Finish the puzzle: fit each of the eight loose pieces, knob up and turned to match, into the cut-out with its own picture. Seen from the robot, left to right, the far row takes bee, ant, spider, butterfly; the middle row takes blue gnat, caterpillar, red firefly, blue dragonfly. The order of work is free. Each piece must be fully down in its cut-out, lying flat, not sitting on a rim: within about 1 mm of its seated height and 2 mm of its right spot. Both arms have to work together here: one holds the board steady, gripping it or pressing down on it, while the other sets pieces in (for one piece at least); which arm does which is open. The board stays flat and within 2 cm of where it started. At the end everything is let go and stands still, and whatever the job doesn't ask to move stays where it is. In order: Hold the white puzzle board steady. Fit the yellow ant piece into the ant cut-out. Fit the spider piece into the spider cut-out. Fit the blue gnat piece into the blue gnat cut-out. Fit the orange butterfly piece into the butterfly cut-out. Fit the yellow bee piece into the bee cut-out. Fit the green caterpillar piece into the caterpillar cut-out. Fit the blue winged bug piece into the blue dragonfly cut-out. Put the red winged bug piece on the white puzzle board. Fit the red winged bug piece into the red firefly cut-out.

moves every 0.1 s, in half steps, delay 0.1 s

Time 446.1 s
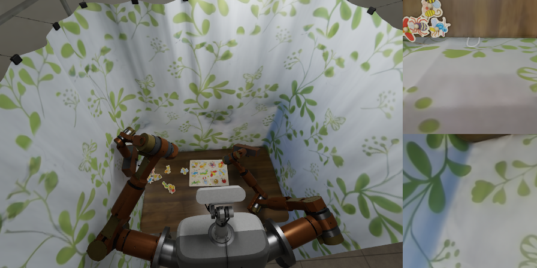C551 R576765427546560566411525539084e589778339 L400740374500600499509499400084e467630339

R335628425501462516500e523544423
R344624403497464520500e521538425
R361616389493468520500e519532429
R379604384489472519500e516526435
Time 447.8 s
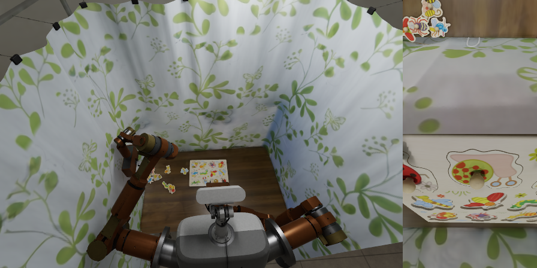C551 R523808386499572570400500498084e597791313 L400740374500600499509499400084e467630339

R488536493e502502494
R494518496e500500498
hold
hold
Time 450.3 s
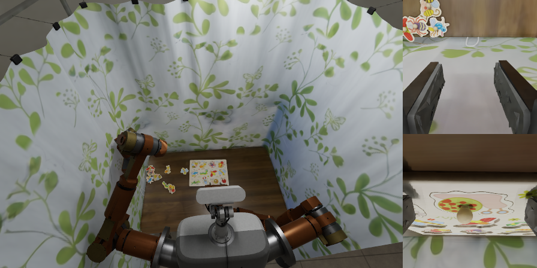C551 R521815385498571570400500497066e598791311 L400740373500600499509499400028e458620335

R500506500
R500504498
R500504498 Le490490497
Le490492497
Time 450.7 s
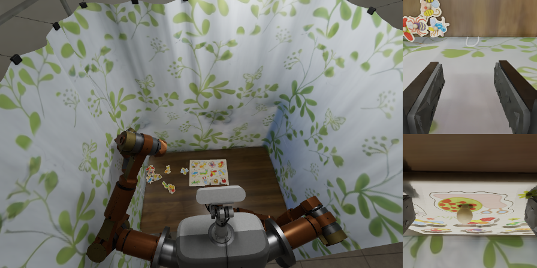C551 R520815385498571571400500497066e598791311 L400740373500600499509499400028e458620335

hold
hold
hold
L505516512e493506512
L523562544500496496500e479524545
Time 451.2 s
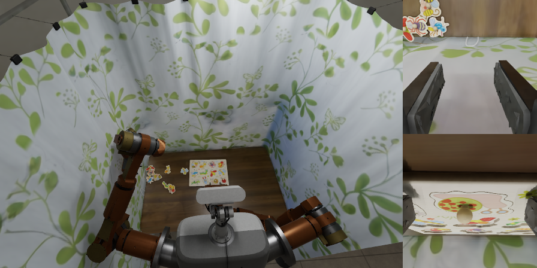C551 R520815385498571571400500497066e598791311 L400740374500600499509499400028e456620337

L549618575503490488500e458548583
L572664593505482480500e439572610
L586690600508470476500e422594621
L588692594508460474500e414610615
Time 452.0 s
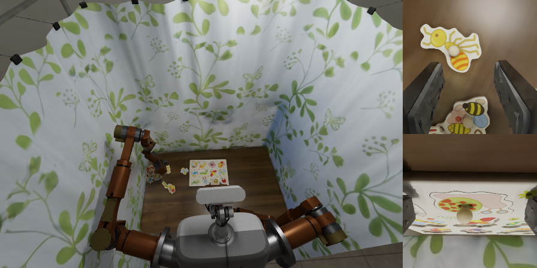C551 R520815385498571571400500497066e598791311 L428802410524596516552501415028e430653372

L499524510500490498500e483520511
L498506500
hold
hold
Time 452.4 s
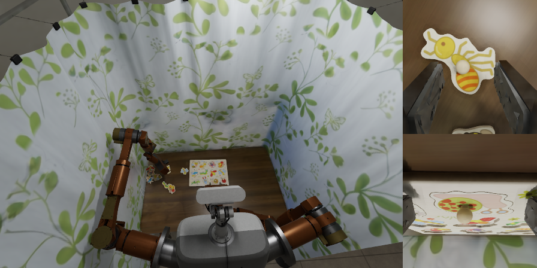C551 R520815385498571571400500497066e598791311 L429808412525595519560500420028e426659376

hold
L500510504500498500500
L500524506
L500528504500496500500
L498528504
L498526504
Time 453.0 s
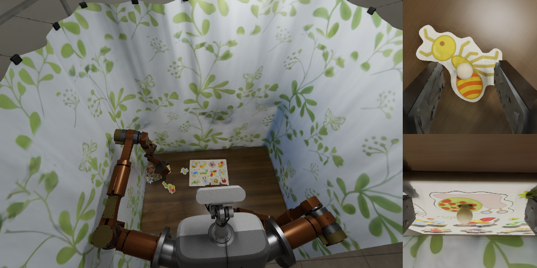C551 R520815385498571571400500497066e598791311 L429812413524595519561500421028e425663377

L500520500
L500514500
L500510500
L500508500
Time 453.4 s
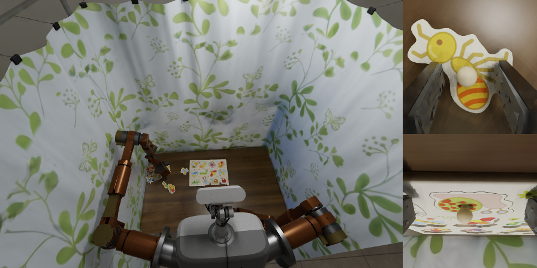C551 R520815385498571571400500497066e598791311 L429816414524595519561500421028e425666378

L500504500
hold
L500500500500498500472
L500500500500498500472
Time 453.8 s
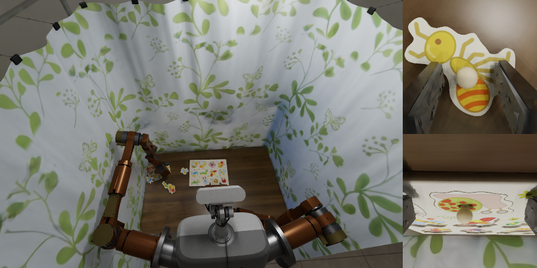C551 R520815385498571571400500497066e598791311 L429817414524595519562500421011e425667378

L500500500500500500490
L500500500500500500490
L500500500500500500490
L500494500
L500488500
L500458500
L502428502
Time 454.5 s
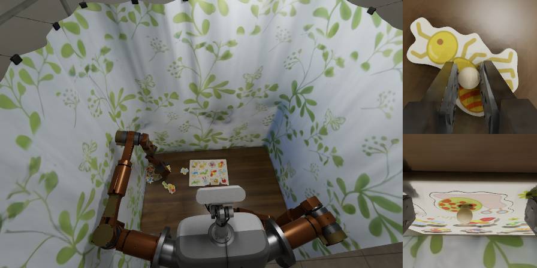C551 R520815385498571571400500497066e598791311 L429815413524595519562500422011e425665377

L502418504
L502418504
L500452502
L500488502
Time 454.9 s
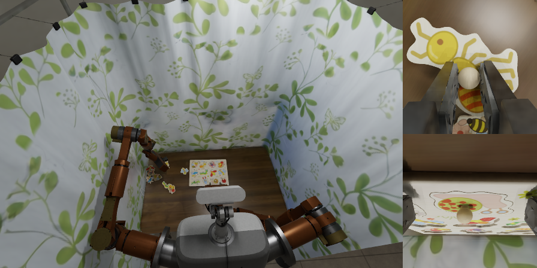C551 R520815385498571571400500497066e598791311 L429799414524595519562500422011e427652373

hold
hold
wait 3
L516502505500504500490e506504500
L555512520500518500490e528520504
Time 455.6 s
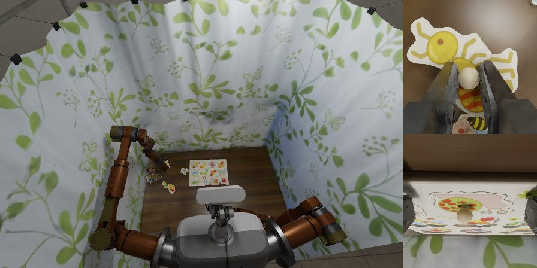C551 R520815385498571571400500497066e598791311 L429798414524595519561501421011e430653373

L606524531500534498490e554538504
L650532532500546498490e572554503
L677536526500552500490e584564498
L689538515500552502490e589568492
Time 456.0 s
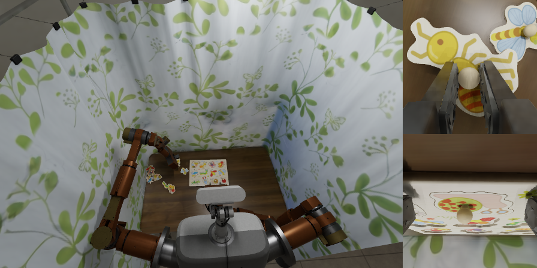C551 R520815385498571571400500497066e598791311 L454803421529595513538501408011e439660373

L686534504502548502490e583568485
L667526495504540502490e571560483
L631518491504530502490e555548484
L579512491502518500490e533530488
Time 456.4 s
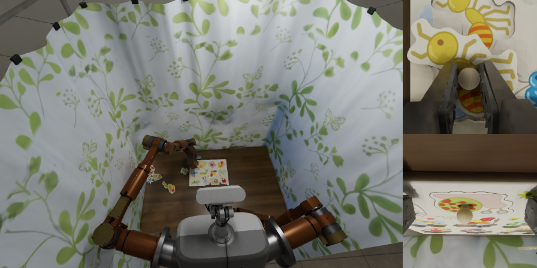C551 R520815385498571571400500497066e598791311 L491809422530595505506503400011e455672370

L528506496500506500490e512514497
hold
hold
hold
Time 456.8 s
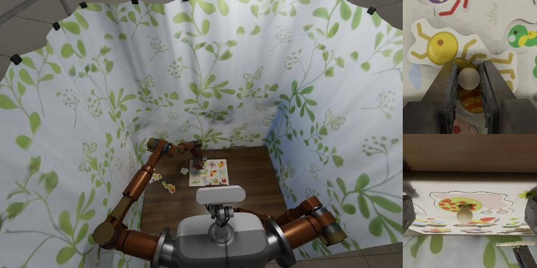C551 R520815385498571571400500497066e598791311 L499810421531595503501503400011e460676369

hold
L500504500
L500506502
L498508502498498500490
L498508500e514512493
L498506500e517510491
L498504502
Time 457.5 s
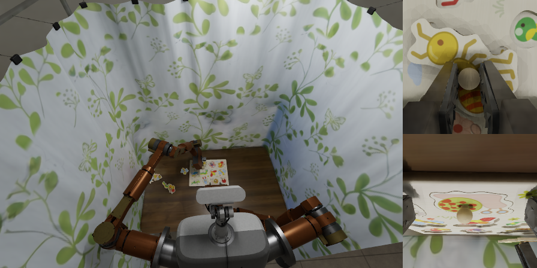C551 R520815385498571571400500497066e598791311 L498812422530595503502502400011e460678369

L500504500
L500506502498498500490
L500506500
L498506500
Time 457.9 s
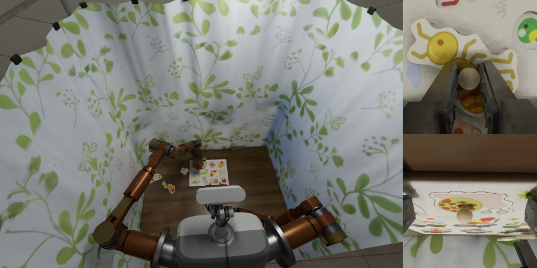C551 R520815385498571571400500497066e598791311 L498813422531595502503502400011e461679368

L500504502
L500504500
L500504500
L500506500500498500490
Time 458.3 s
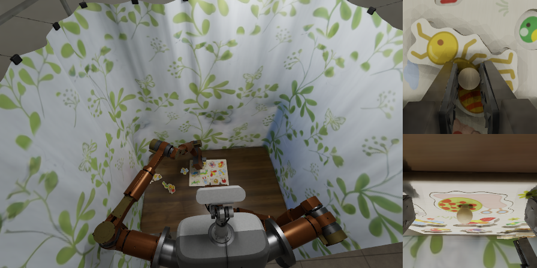C551 R520815385498571571400500497066e598791311 L498813422531595502503501400011e461680369

L498506500
L498504502
hold
hold
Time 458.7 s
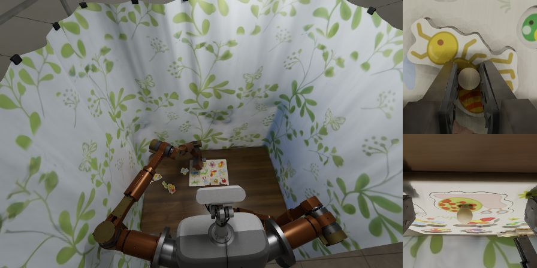C551 R520815385498571571400500497066e598791311 L498814422531595502503501400011e461681369

hold
hold
hold
L502500498
L502500496498498500490
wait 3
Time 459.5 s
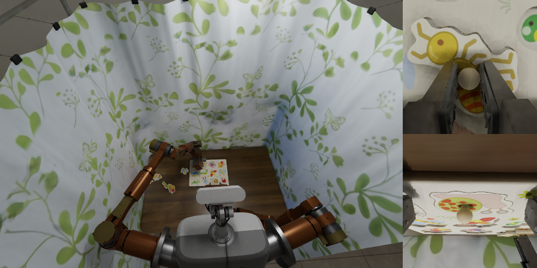C551 R520815385498571571400500497066e598791311 L498814422531595502504501400011e461681369

L502502500
L502504500
L500504498
L500504500
L500504500
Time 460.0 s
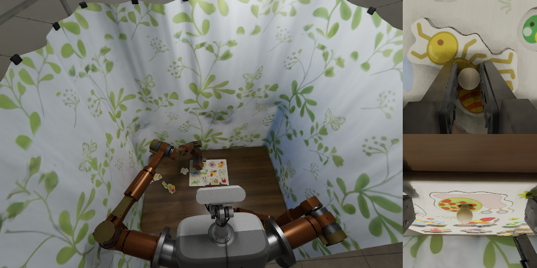C551 R520815385498571571400500497066e598791311 L498815422531595502504501400011e461681369

L500504500
L500504500
L500504500e508506495
L500504500e508506495
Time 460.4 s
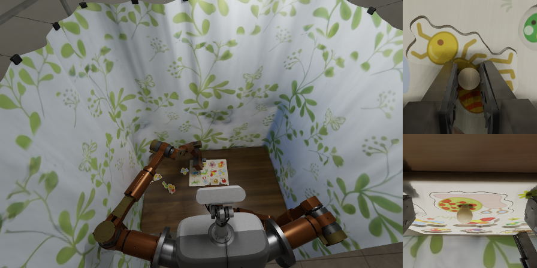C551 R520815385498571571400500497066e598791311 L498816422531595502504501400011e461682369

hold
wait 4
L500498500
L498496498
hold
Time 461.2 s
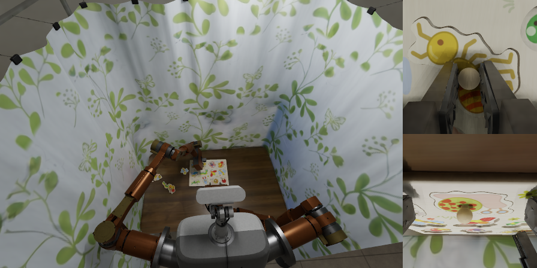C551 R520815385498571571400500497066e598791311 L498816422531595502504501400011e462683368

hold
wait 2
L500500500500500500517
L500500500500500500517
L500500500500500500506
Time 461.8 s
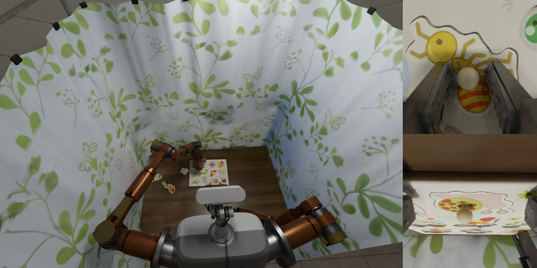C551 R520815385498571571400500497066e598791311 L498816422531595502505501400024e462682368

hold
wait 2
L500494500
L500488502
L500462502
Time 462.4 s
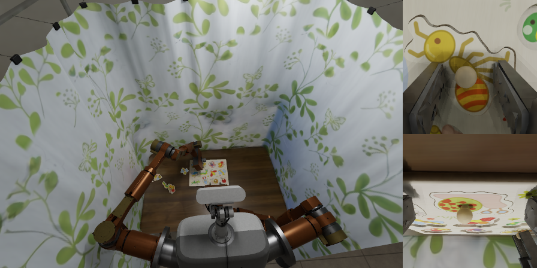C551 R520815385498571571400500497066e598791311 L498815422531595502505501400027e462681368

L500438500
L502428502
L502428502
L500428502
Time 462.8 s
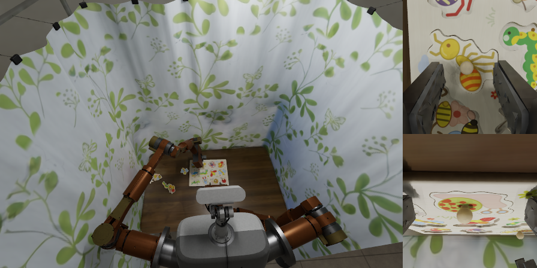C551 R520815385498571571400500497066e598791311 L498801421530595502504501400027e463670365

L502430502
L502430504
L500430502
L500458502
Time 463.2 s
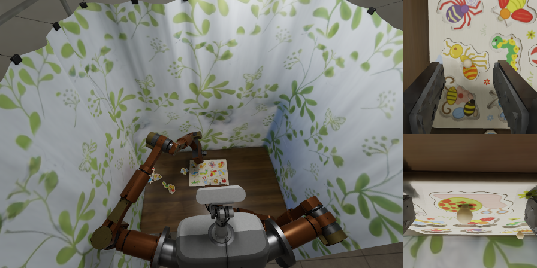C551 R520815385498571571400500497066e598791311 L498787421530595502504501400027e463660363

L502488502
hold
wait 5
L440530504499498510500e491510507
L289594504500492536500e474536526
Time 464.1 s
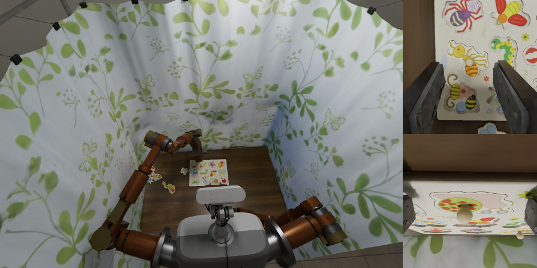C551 R520815385498571571400500497066e598791311 L495787422528596502505501400027e461659363

L130636486498488564500e455562543
L257582482497492542500e468542528
L244556459493494544500e464546528
L156550431490494559500e454562533
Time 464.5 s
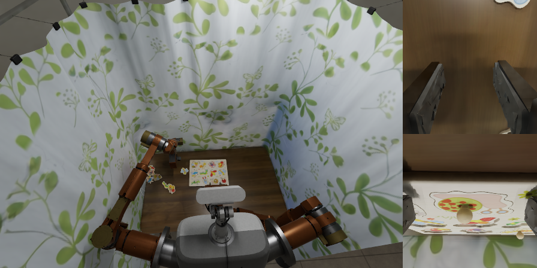C551 R520815385498571571400500497066e598791311 L433807419491600502511503401027e454668369

L283526450493496538500e468540522
L402508469495498516500e485520509
L445502484497500510500e492510505
L480500495
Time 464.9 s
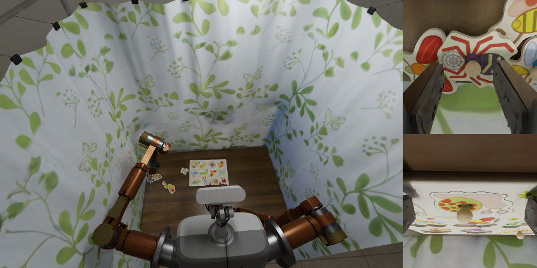C551 R520815385498571571400500497066e598791311 L394810409469595496513500401027e450674372

hold
hold
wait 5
L506510502
L512522507500498500500
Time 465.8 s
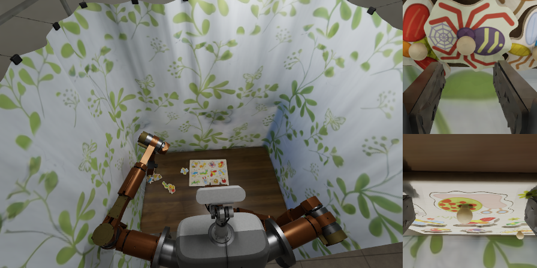C551 R520815385498571571400500497066e598791311 L395811410469595496513500401027e449675373

L508518505
L502514500e520528493
L500514498e523528491
L500512498
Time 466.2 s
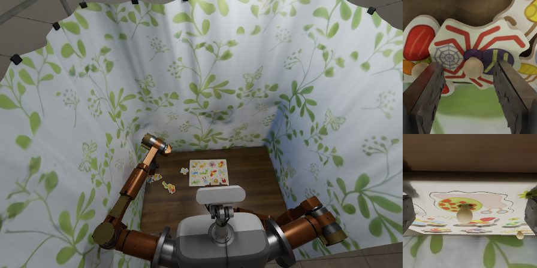C551 R520815385498571571400500497066e598791311 L397815411469595496514500401027e451680372

L502508498
hold
hold
L498500500500500500473
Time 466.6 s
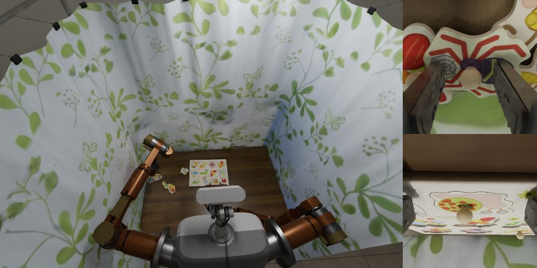C551 R520815385498571571400500497066e598791311 L397816410469595496514500401027e452682372

L498500500500500500473e506508496
L500500500500500500490e508508497
L500502500500500500490
L500500500500500500490
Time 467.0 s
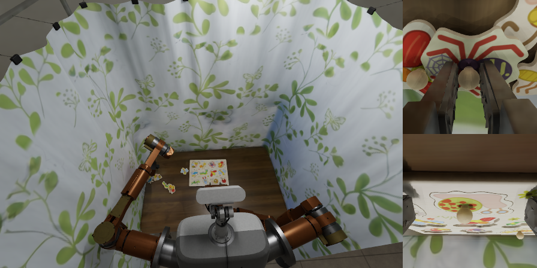C551 R520815385498571571400500497066e598791311 L397816411469595496514500401011e453681372

L500494500
L500488500
L500462500
L500434502
L502426504
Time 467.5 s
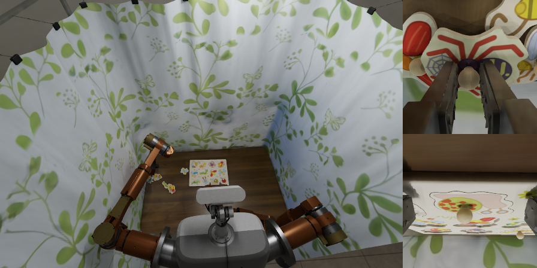C551 R520815385498571571400500497066e598791311 L397811410470595496514500401011e453678371

L502426504
L502426504
L500426504
L500456502
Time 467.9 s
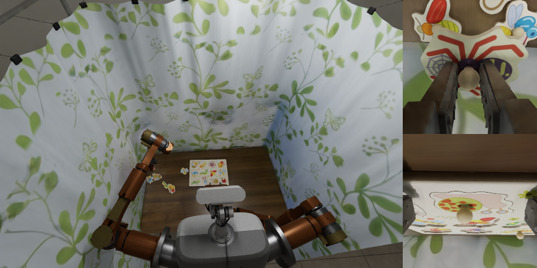C551 R520815385498571571400500497066e598791311 L397795410470595496514500401011e455666368

L500488502
Le508508497
Le510508497
hold
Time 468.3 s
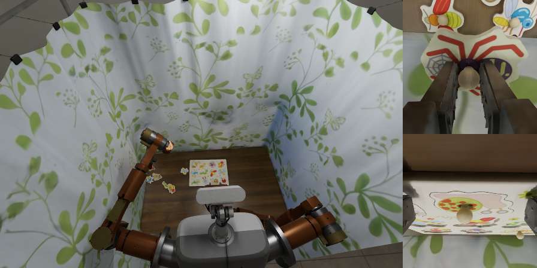C551 R520815385498571571400500497066e598791311 L397791411469595496514500401011e456663367

hold
hold
hold
L504502502502498498490e500500500
L512504507504496496490e500500500
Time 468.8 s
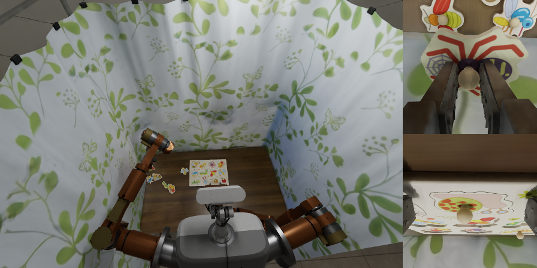C551 R520815385498571571400500497066e598791311 L397791411470595496514501401011e456663366

L523510512506492494490e502502500
L535516518511488491490e502502500
L545520523515486489490e504504498
L554522528517482485490e506504498
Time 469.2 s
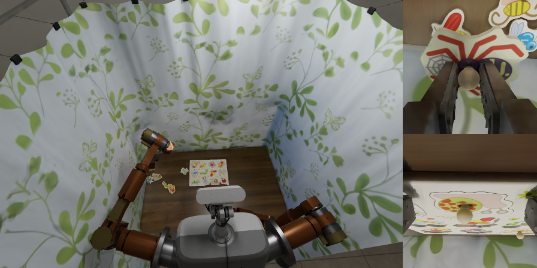C551 R520815385498571571400500497066e598791311 L402794414475597501521506402011e456663366

L562524532519478483490e504504500
L570522539521474481490e504504498
L577522543522470477490e506506498
L583520546524466476490e506508498
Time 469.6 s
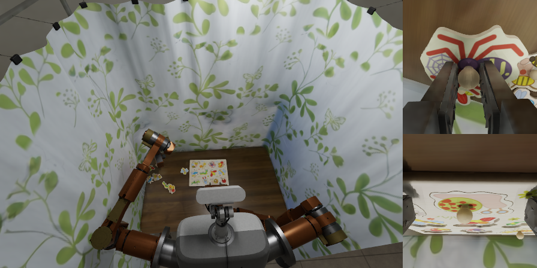C551 R520815385498571571400500497066e598791311 L416798422487598512540516410011e457664366

L587516548524462474490e508506499
L589512550524458470490e508508499
L587508552524454470490e508508499
L587504552520450467490e506508498
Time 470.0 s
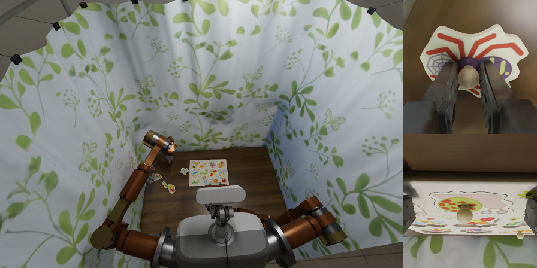C551 R520815385498571571400500497066e598791311 L438802434503595531573519435011e459666366

L585500550520448465490e508508499
L579498549518446465490e508508499
L575496545516442463490e508508499
L569492541515440461490e508508499
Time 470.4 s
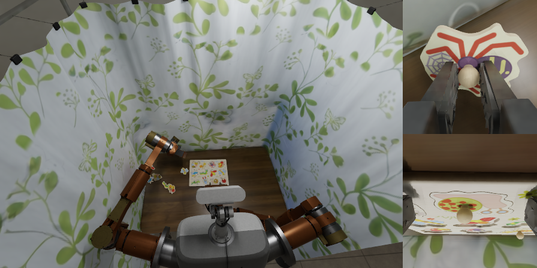C551 R520815385498571571400500497066e598791311 L456801445511587548596502473011e461667366

L564492536511438459490e508508497
L558494530507436458490e508510499
L553496524505436460490e508508497
L547498515503436460490e510508497
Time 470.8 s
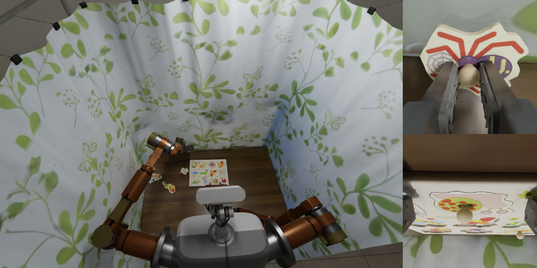C551 R520815385498571571400500497066e598791311 L467799451512580558596475515011e462669365

L544502507499436458490e508508497
L542506501495434458490e508508499
L541510493493436459490e508508499
L541512485491438459490e508508497
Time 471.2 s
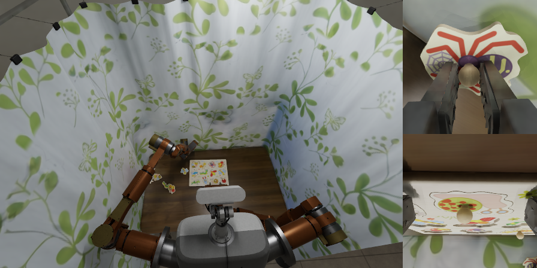C551 R520815385498571571400500497066e598791311 L478800452506579562558447562011e464670365

L542516477489438459490e508508497
L542518471487440461490e510508497
L546520467482442463490e508508497
L549518463480444465490e508508497
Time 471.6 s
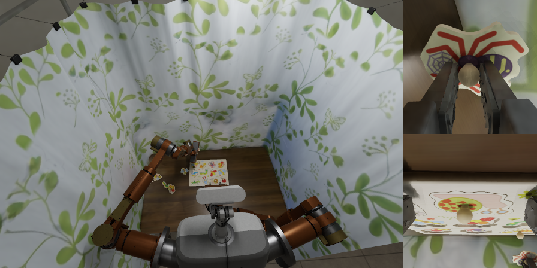C551 R520815385498571571400500497066e598791311 L487804446503584555506445584011e466672364

L551518459480446465490e506506496
L553516459480452467490e506506498
L555512460480454469490e506506498
L555510458480456471490e506506498
